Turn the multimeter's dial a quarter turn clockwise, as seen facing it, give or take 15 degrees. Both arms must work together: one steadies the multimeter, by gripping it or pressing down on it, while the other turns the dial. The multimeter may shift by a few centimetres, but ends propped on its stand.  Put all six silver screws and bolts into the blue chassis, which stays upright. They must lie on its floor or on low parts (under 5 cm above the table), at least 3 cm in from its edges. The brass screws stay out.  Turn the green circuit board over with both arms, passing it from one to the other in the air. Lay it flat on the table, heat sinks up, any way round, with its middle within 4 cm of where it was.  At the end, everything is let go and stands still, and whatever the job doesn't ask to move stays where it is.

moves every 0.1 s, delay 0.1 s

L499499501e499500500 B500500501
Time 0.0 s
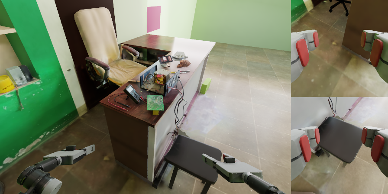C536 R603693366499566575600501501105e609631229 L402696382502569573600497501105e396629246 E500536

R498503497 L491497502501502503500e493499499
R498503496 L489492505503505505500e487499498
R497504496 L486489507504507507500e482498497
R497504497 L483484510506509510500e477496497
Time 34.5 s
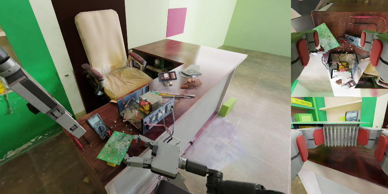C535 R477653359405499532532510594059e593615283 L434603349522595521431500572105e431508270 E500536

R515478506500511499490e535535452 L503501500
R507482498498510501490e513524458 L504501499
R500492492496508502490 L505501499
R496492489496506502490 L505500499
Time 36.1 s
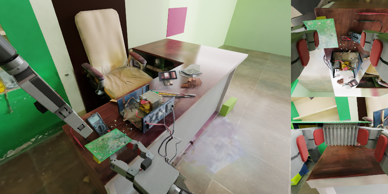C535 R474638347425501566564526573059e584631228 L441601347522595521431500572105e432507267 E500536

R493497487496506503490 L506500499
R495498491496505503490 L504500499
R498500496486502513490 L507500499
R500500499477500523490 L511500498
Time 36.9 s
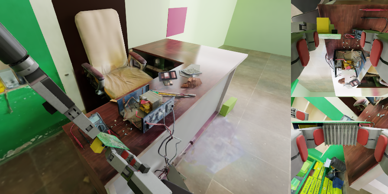C535 R471637342430502571537586534059e574627217 L448601346522595521431500572105e434507264 E500536

R499499500464500536490 L514501496
R499499500465500535490 L512501498
R500499500480500520490 L507500499
R500499500482500519490 L507500498
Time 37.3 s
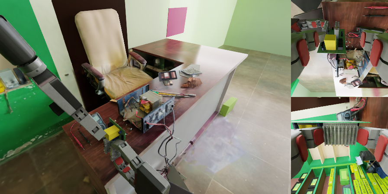C535 R471637342429501571487598486059e575627218 L453601345522595521431500572105e434507263 E500536

R500499500474500527490 L509500498e497497497
R500499500478500522490 L508500499e494496498
R500499500480500519490 L509501498
R500500500479500520490 L508501498
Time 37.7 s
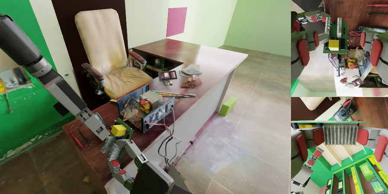C535 R471637342429501570457579456060e575627218 L457601344522595521431500572105e434507262 E500536

R500500500481500519490 L507500498
R500500500486500514490 L505500499
R500499500490500510490 L504501499
R501499501491501509490 L505502499e494497499
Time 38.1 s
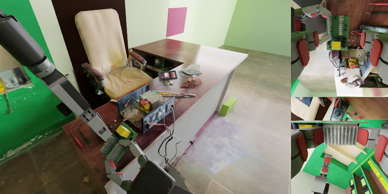C535 R471637342429501570441552439060e574626217 L459601344522595521431500572105e435507261 E500536

R500500500492501509490 L505502499e493497500
R500500500492500508490e505503502 L506502498
R500500500493499507490 L504502499
R499500499495500505490 L504501499
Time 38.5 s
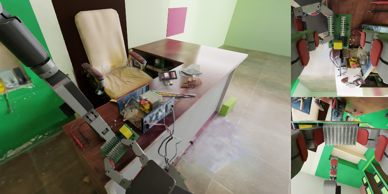C535 R471636343429500571434535434060e573626217 L461602344522595522431500572105e434506261 E500536

R499500499495500505490 L503501500
R500500500495500505490 L502502500
R500500500495500505490 L503501499e495498500
R500501499496500504490 L503501499e494497500
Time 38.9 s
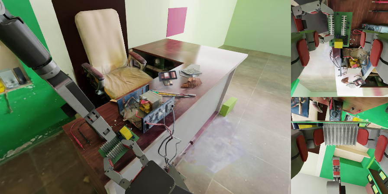C535 R471637342429501570432525431060e574626217 L462602343522595522431500572105e434506261 E500536

R500500500496500504490 L503500499
R500499500495500505490 L502500499
R500499500495500506490 L502499499
R500500500495500506490 L502499500
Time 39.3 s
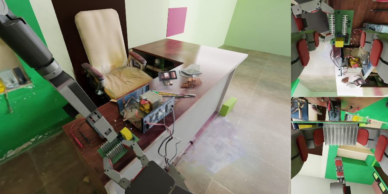C535 R471636342429500571430515430060e573626217 L463602343522595522431500572105e433506261 E500536

R500500500495500505490 L502499500
R500500500495500505490 L502499499
R500500500495500505490 L502499500
R500500500495500505490 L502499500e495498501
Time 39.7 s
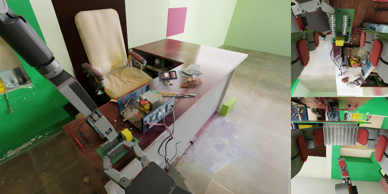C535 R471637342429500570430504429060e573626217 L464601343522595522431500572105e433506261 E500536

R500499500496500503490 Le494498501
L502500499
Re503502502
Re505503502
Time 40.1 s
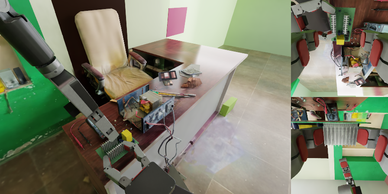C535 R471636342429501571429498429060e572625216 L465601343522595522431500572105e432505261 E500536

hold
hold
hold
hold
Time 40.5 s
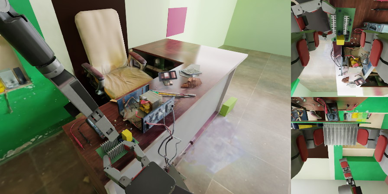C535 R471636342429501571429498429060e573626216 L465601343522595522431500572105e432505261 E500536

hold
hold
hold
L500507500
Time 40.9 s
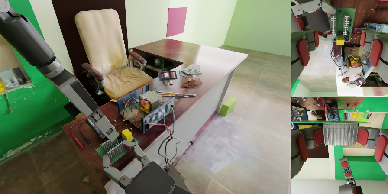C535 R471636342429501571429498429060e573626217 L465601343522595522431500572105e432505261 E500536

L501512501
L501514500
L501514500
L501514500
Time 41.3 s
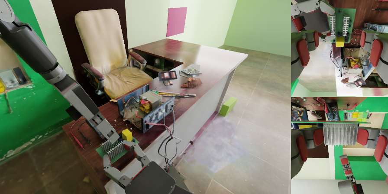C535 R471636342429501571429498429060e573626217 L465605344522595522430500572105e432506261 E500536

L501514501
L501514501500501501500
L500512500
L500512500e494500504
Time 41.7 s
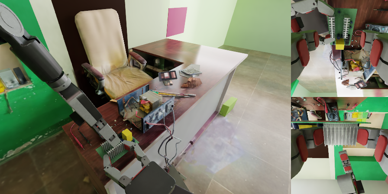C535 R471636342429501571429498429060e573626217 L465611344522595522431499572105e433506262 E500536

L501513501e494500505
L502514500
L501514500500501500500
L500514500
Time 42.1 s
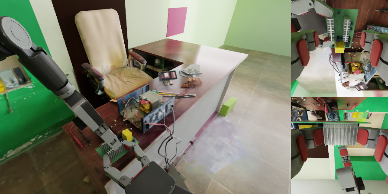C535 R471636342429501571429498429060e573626217 L465617345521595522431498573105e432507263 E500536

L501514500
L501514500
L501512500
L501510501
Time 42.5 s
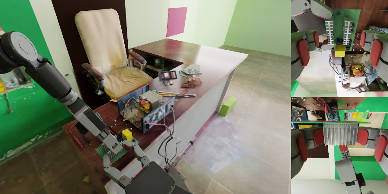C535 R471636342429501571429498429060e573626217 L466622345522595522432499573105e432508265 E500536

L502510502
L502510501
L502508501
L502507501e496502507
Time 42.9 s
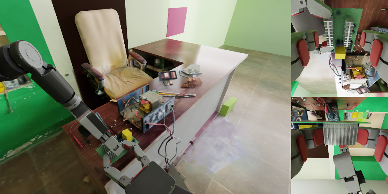C535 R471636342429501571429498429060e573626217 L467626346522595522431499573105e432509267 E500536

L501507501e496502506
L501506500
L502505501
L501505501
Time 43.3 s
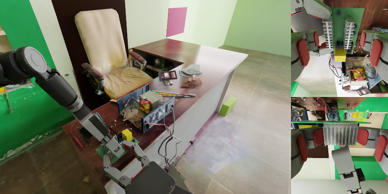C535 R471636342429501571429498429060e573626217 L467629346521595522432499573105e432509268 E500536

L501505501
L501505501
L501504500
L500503500
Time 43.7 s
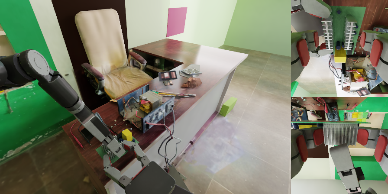C535 R471636342429501571429498429060e573626217 L468631347522595522431499573105e432510269 E500536

L500502501
L501503501
L501503501
L500503500
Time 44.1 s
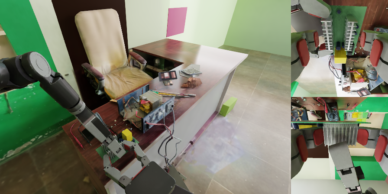C535 R471636342429501571429498429060e573626217 L468632347522595522431499573105e432510270 E500536

L500503500
L501502501e496501504
L501502500e495501504
L501503500
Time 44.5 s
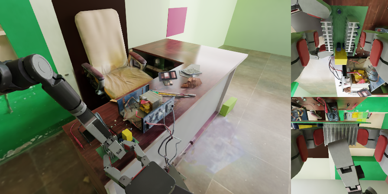C535 R471636342429501571429498429060e573626217 L468633347521595522432499573105e432511271 E500536

L501503500
L500503500
L500503501
hold
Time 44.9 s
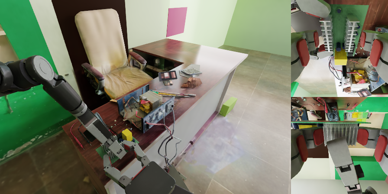C535 R471636342429501571429498429060e573626217 L468634347521595522432499573105e431511271 E500536

L500501500500501500460
L500500500500501500460
L500500500499500500460
L500501500499500500460
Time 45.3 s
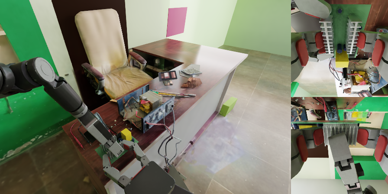C535 R470635342429500570430498429059e573626217 L468635347521595521432499573054e431511272 E500536

L500501500500500500464
L500500500501500500464
L500500500500500500464
hold
